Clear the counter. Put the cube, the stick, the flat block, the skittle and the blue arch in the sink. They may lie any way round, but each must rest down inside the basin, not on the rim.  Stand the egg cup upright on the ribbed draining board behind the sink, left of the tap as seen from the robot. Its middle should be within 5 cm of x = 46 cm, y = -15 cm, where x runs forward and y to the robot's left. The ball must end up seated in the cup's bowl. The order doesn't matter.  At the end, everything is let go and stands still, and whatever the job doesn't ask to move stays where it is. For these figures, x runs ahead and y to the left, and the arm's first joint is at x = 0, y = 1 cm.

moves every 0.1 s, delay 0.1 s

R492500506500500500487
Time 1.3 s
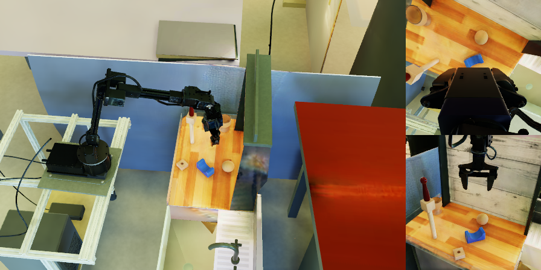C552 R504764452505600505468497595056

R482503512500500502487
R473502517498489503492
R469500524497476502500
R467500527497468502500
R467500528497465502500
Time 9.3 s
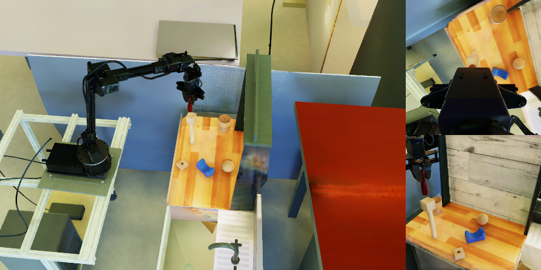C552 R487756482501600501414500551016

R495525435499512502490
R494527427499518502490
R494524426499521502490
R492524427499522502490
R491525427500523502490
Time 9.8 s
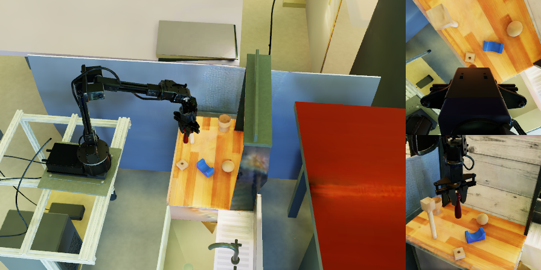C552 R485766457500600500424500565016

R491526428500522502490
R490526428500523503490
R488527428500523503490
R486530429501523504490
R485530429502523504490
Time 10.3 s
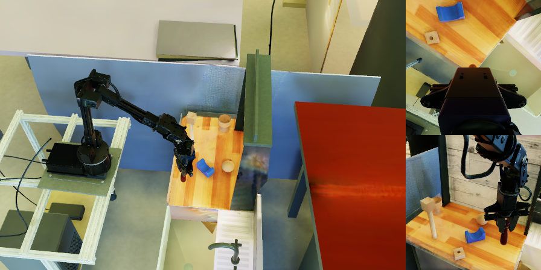C552 R483776423502600498451503587016

R485530429502523503490
R486529430501523503490
R485530431502523503490
R484534433502522503490
R484536434502522503490
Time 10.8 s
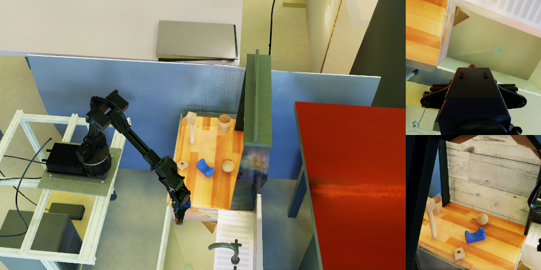C552 R480786395501600498480502598016

R484543440503521502490
R484549444503520502490
R485554458503514503490
R487557470503509503490
R489551487503504503490
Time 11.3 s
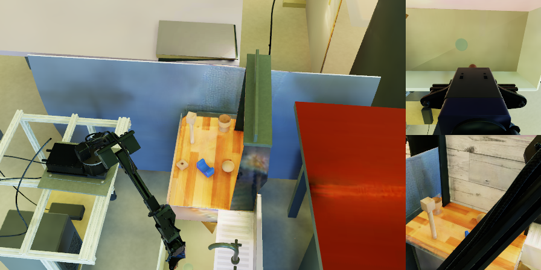C552 R477805365501600498510502599016

R491544496503502502490
R497530503503499502490
R503522507502498502490
R502513507
R500508506
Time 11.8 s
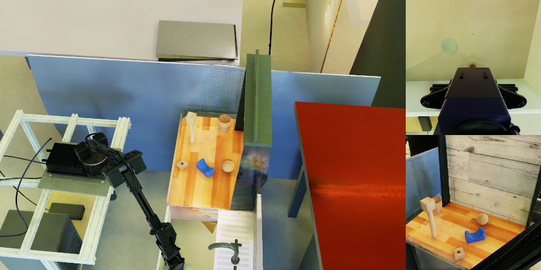C552 R476819362500600499513501599016

R500505505
R500505505
R499506505
R499506505
R500505505
R500504505
R499505505
R500505505
R500505505
R500505505
R500504505
R499504504
R499505505
R500505505
R500504505
R500505505
R500504505
R499504504
R500505505
R500504504
R500504505
R500505505
R499505504
R499504505502499501532
R500504505501499501532
R499502505501499501524
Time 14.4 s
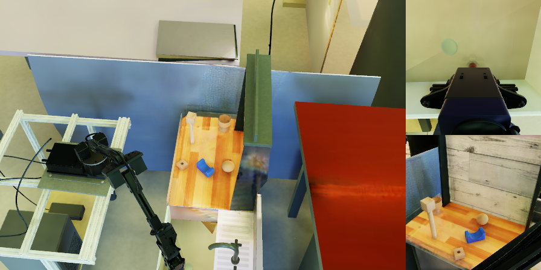C552 R476820362500600499513501599032

R499500504502499501505
R500489505
R499480506
R501465516
R501454528
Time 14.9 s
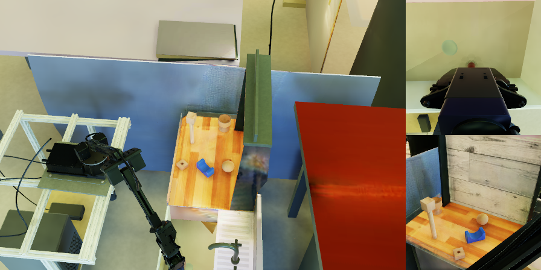C552 R476815362501600498513502599046

R504453546501500501500
R508456559
R510463569501499501500
R511468571
R510472573501498501500
